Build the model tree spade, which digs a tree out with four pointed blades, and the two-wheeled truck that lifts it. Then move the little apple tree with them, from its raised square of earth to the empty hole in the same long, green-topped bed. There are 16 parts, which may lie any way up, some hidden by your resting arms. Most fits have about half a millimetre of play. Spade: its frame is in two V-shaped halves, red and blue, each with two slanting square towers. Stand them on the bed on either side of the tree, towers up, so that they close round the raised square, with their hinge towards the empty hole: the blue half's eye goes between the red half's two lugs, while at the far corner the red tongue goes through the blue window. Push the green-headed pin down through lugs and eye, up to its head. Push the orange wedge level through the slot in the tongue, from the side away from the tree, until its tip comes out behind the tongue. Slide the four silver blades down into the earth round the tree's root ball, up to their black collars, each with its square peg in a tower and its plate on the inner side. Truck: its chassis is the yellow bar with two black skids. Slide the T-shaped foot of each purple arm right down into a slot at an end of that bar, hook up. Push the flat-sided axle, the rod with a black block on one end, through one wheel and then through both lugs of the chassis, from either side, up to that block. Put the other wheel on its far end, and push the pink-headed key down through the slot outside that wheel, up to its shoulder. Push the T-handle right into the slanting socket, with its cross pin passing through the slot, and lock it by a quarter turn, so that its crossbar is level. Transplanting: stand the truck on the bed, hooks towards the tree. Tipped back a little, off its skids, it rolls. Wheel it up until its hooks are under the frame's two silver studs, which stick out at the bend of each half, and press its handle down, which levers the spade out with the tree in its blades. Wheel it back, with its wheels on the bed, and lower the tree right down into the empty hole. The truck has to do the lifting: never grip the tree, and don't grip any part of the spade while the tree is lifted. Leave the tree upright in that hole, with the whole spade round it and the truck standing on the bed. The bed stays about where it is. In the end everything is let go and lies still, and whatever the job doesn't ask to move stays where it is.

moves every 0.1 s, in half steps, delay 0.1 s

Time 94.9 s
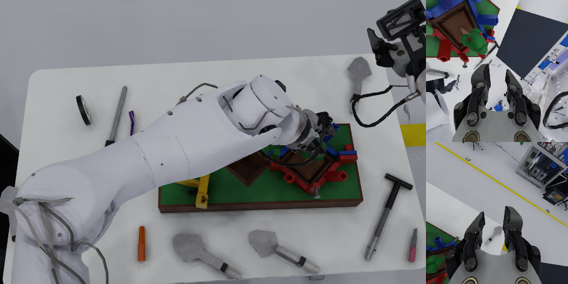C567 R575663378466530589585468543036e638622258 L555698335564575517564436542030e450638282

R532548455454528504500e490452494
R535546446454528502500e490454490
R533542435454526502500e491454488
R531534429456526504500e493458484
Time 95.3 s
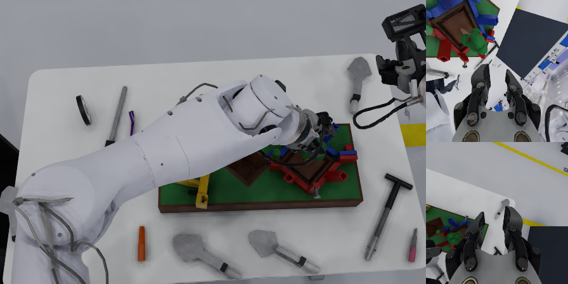C567 R582674367483560578594485532036e636613257 L555698335564575517564436542030e450638282

R530530425460524502500e493462482
R525524427464522502500e493464482
R521518429466520504500e495468482
R517512435472516503500e495474484
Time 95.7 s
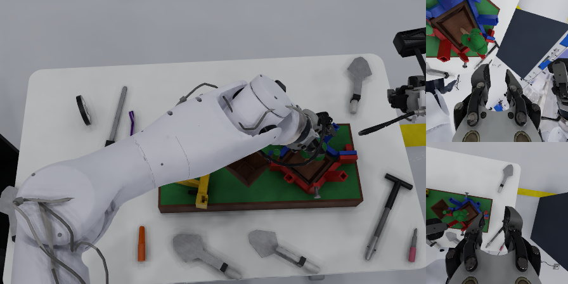C567 R588682351493581558598495518036e635605254 L555698335564575517564436542030e450638282

R513508445476514503500e497478486
R508506454480512503500e497482488
R508502468486510501500e496488492
R505500480492504502500e498492494
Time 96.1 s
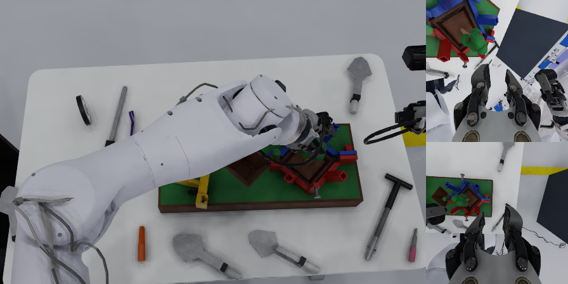C567 R590684340496590544600500508036e634601251 L555698335564575517564436542030e450638282

R500500494e500496496
hold
hold
hold
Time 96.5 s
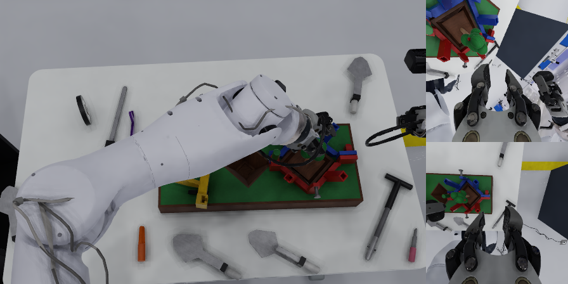C567 R591684338496591542600501507036e634601250 L555698335564575517564436542030e450638282

hold
R487510485502500502500
R473520471504500504500
R464528454502500508500
R462530448500500508500
R462530448498500508500
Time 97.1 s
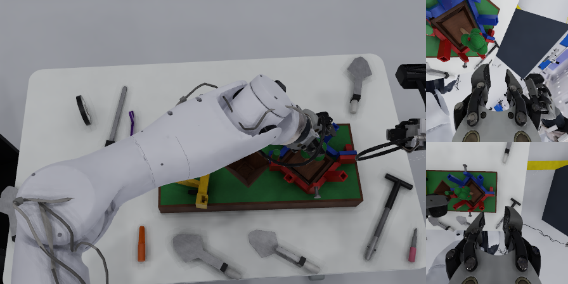C567 R585688332494590543600504506036e637603249 L555698335564575517564436542030e450638282

R458530448494498510500
R454528450489496512500
R452528450489496512500
R471516471494498506500
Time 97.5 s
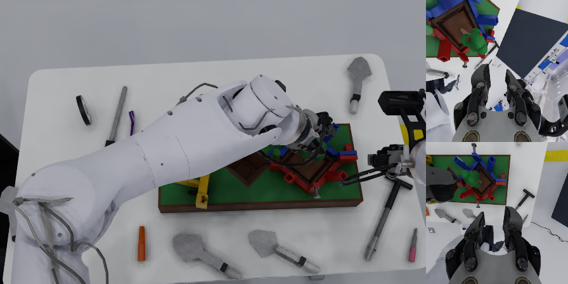C567 R577694321487591539599511508036e639606248 L555698335564575517564436542030e450638282

R471516469492498508500e494496508
R460520460488496509500
R452526450483494511500
R471516471492496508500
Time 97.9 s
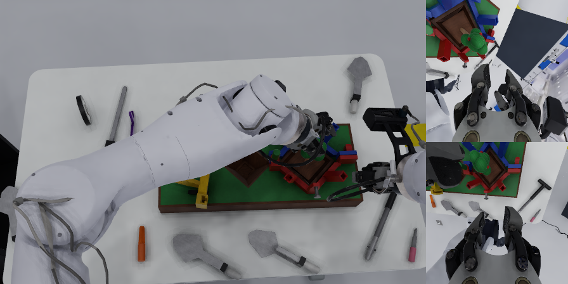C567 R569698313480593531598519508036e638607250 L555698335564575517564436542030e450638282

R471516471492496508500
R458522460488496509500
R450526452485494511500
R469516471492496508500
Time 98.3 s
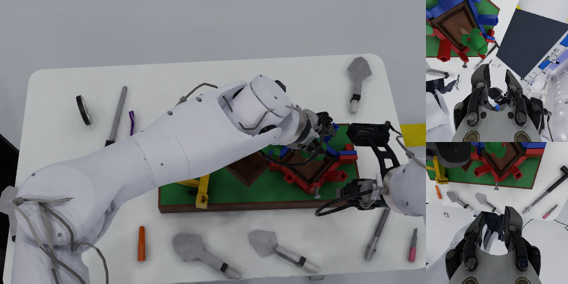C567 R561702306473593523596526509036e637608252 L555698335564575517564436542030e450638282

R471518471492496508500
R458522462490494510500
R448528451487494511500
R469518471494496508500
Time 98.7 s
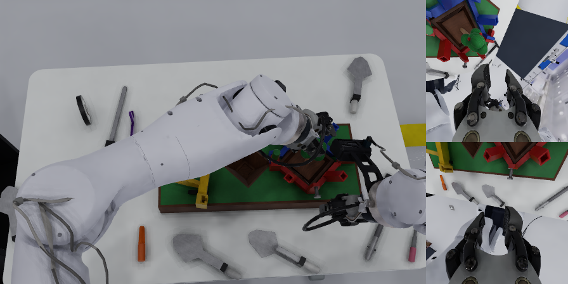C567 R553706299466593515594533510036e636610256 L555698335564575517564436542030e450638282

R469520471494496506500
R456524466494494510500
R446530453489492512500
R469518473494496506500
